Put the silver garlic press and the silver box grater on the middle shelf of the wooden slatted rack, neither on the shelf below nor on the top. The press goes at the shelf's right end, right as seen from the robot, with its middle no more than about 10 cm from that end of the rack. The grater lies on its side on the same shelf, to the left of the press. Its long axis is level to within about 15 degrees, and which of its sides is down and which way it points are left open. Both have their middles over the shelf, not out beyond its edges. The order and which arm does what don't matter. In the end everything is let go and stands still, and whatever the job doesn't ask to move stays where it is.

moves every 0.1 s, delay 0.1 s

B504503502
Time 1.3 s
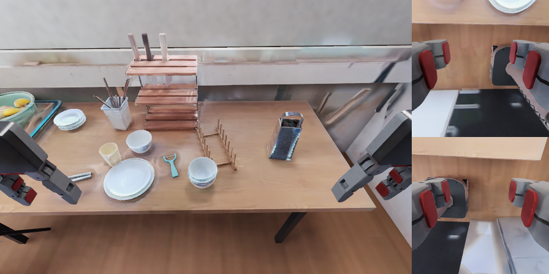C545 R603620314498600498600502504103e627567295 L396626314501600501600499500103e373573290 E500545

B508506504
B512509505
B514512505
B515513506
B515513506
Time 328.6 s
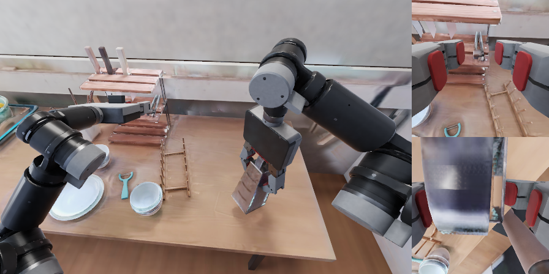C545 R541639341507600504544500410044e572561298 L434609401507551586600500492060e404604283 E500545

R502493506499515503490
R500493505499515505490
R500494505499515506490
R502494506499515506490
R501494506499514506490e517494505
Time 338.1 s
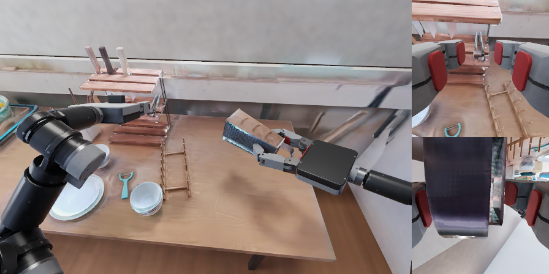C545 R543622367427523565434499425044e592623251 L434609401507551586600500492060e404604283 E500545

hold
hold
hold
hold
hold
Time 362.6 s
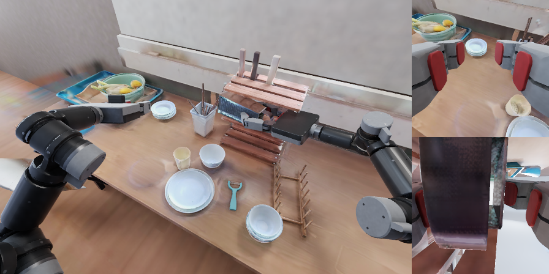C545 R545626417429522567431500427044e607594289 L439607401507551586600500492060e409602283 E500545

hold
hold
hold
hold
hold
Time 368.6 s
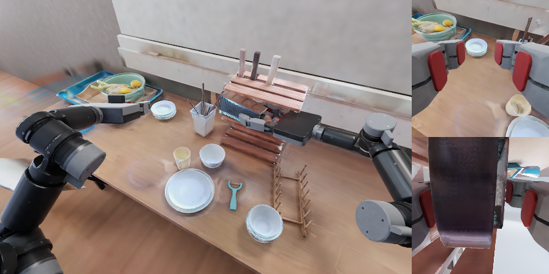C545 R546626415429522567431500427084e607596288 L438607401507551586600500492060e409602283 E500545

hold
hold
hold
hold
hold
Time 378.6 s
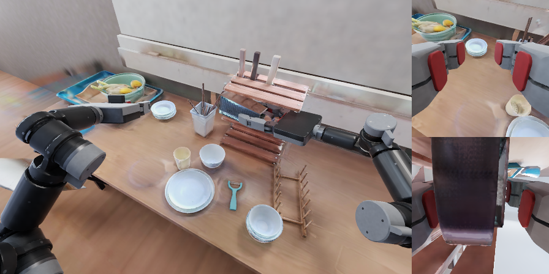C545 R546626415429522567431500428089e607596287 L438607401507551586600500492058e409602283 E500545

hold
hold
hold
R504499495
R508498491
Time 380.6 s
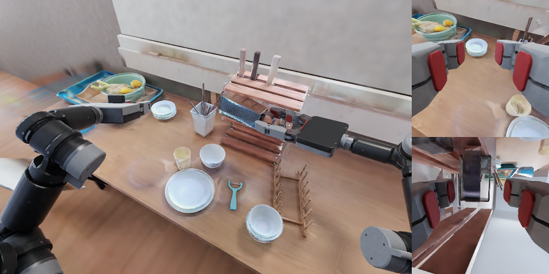C545 R561622400429522567431500427089e611608275 L438607401507551586600500492057e409602283 E500545

R509498490
R509498491
R510499490
R511498490
R510498491
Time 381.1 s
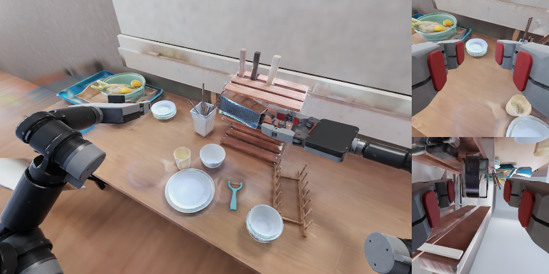C545 R565621395429522567431500428089e613610272 L438607401507551586600500492060e409602283 E500545

R510498490
R510498490
R509499491
R509499491
R510499491
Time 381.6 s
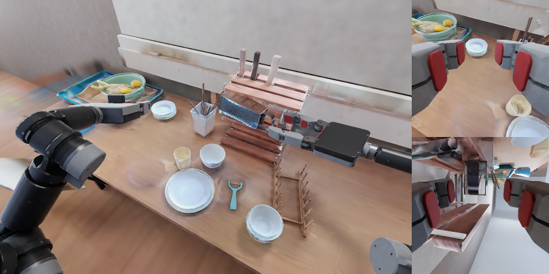C545 R571620389429522567431500428089e615611269 L438607401507551586600500492057e409602283 E500545

R510499491
R509499492
R508499493
R507499494
R506499495
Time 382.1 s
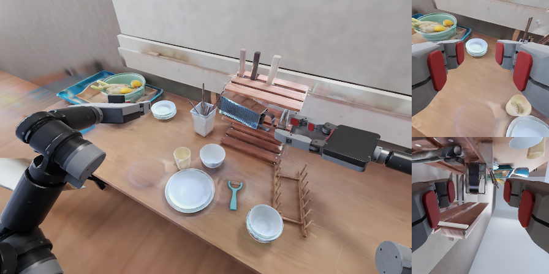C545 R575620385429522567431500428089e617612266 L438607401507551586600500492059e409602283 E500545

R505500495
R505500495
R505499496
R504499497
R503500497
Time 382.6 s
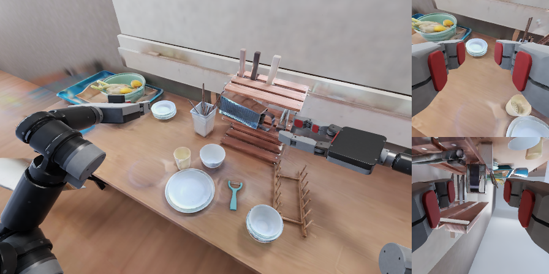C545 R578619383429522567431500428089e619612265 L438607401507551586600500492060e409602283 E500545

R503500497
R503500497
R503500498
R503499498
R502499498
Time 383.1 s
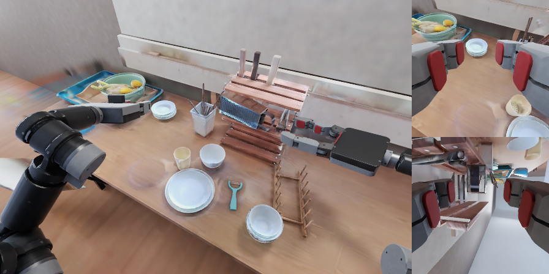C545 R579619382429522567431500428089e619612264 L438607401507551586600500492058e409602283 E500545

R502500498
R502500498
R502500498
R502500499
R502499499
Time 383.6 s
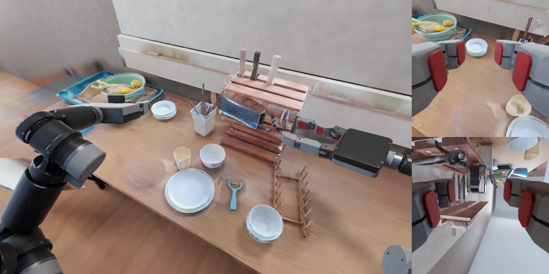C545 R580619381429522567431500428089e620612264 L438607401507551586600500492058e409602283 E500545

R502500498
R502500498
R502500498
R502500498
R502500498
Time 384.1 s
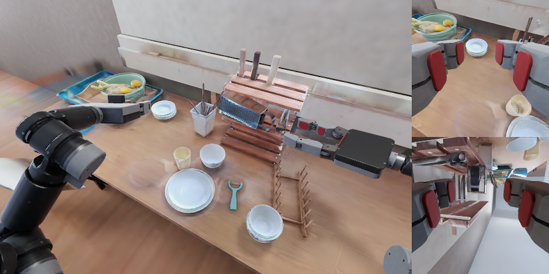C545 R581619380429522567431500428089e620613263 L438607401507551586600500492059e409602283 E500545

hold
hold
hold
hold
hold
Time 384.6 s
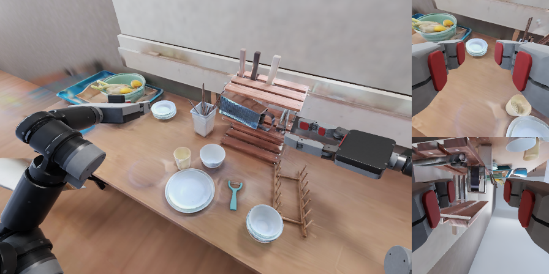C545 R581619380429522567431500428089e620613263 L438607401507551586600500492058e409602283 E500545

hold
hold
hold
hold
hold
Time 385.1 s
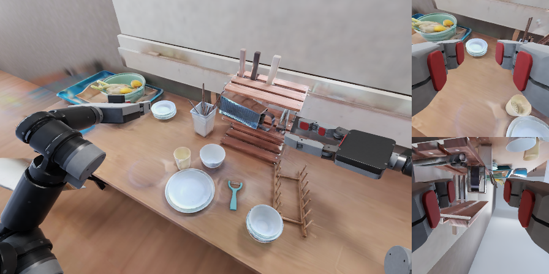C545 R581619380429522567431500428089e621613263 L438607401507551586600500492059e409602283 E500545

hold
hold
hold
hold
hold
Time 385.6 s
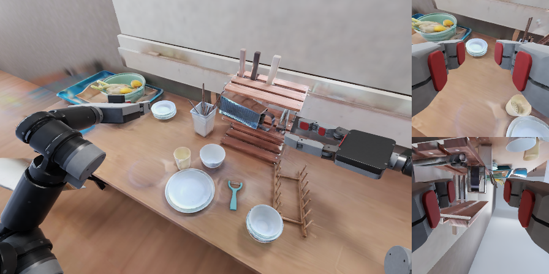C545 R581619380429522567431500428089e621613263 L438607401507551586600500492059e409602283 E500545

hold
hold
hold
hold
hold
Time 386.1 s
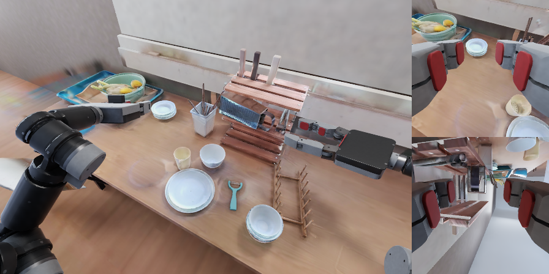C545 R581619380429522567431500428089e621613263 L438607401507551586600500492058e409602283 E500545

hold
hold
hold
hold
hold
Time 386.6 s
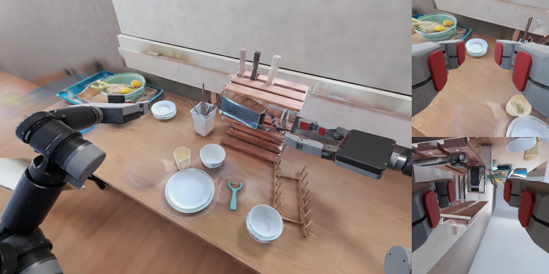C545 R581619380429522567431500428089e621613263 L438607401507551586600500492059e409602283 E500545

hold
hold
hold
hold
hold
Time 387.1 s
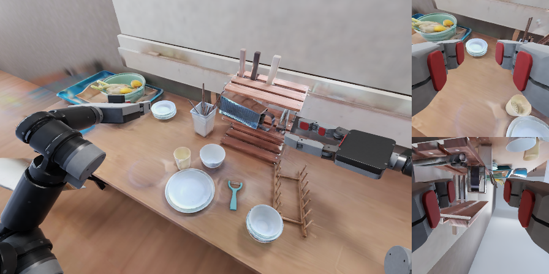C545 R581619380429522567431500428089e621613263 L438607401507551586600500492058e409602283 E500545

hold
hold
hold
hold
hold
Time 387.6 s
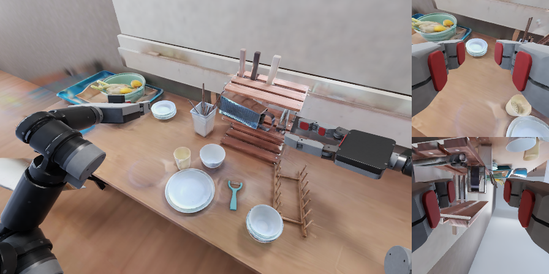C545 R581619380429522567431500428089e621613263 L438607401507551586600500492059e409602283 E500545

hold
hold
hold
hold
hold
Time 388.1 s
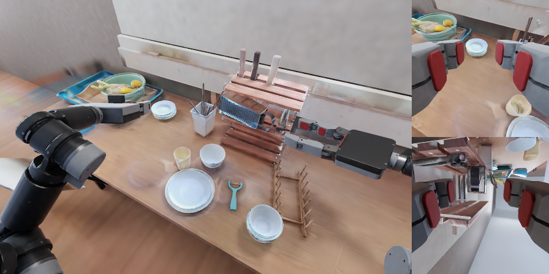C545 R581619380429522567431500428089e621613263 L438607401507551586600500492059e409602283 E500545

hold
hold
hold
hold
hold
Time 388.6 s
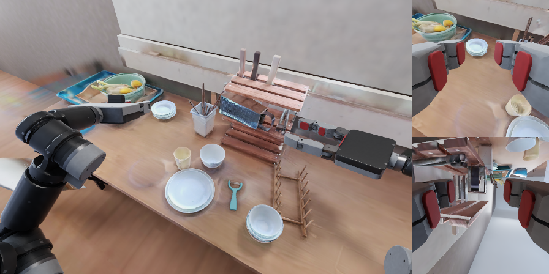C545 R581619380429522567431500428089e621613263 L438607401507551586600500492058e409602283 E500545

hold
hold
hold
hold
hold
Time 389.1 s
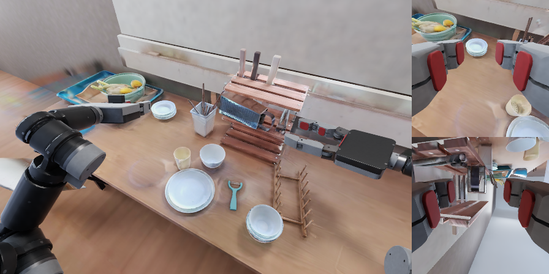C545 R581619380429522567431500428089e621613263 L438607401507551586600500492060e409602283 E500545

hold
hold
hold
hold
hold
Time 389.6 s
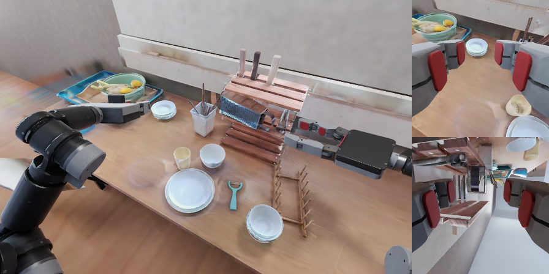C545 R581619380429522567431500428089e621613263 L438607401507551586600500492058e409602283 E500545

hold
hold
hold
hold
hold
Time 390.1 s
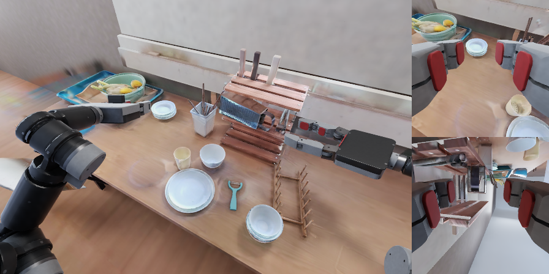C545 R581619380429522567431500428089e621613263 L438607401507551586600500492060e409602283 E500545

hold
hold
hold
hold
hold
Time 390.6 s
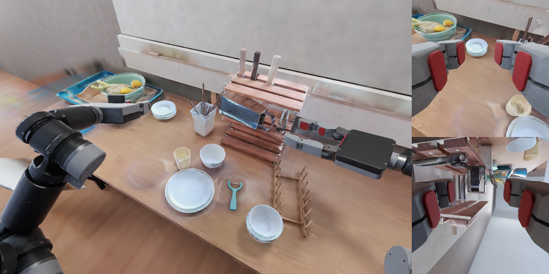C545 R581619380429522567431500428089e621613263 L438607401507551586600500492059e409602283 E500545

hold
hold
hold
hold
hold
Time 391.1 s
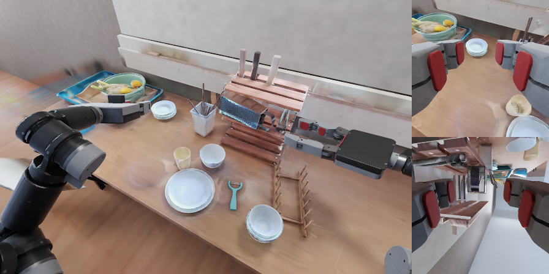C545 R581619380429522567431500428089e621613263 L438607401507551586600500492059e409602283 E500545

hold
hold
hold
hold
hold
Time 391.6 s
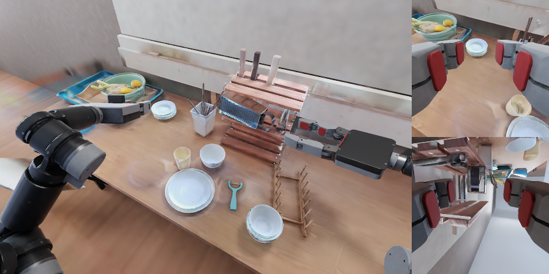C545 R581619380429522567431500428089e621613263 L438607401507551586600500492060e409602283 E500545

done
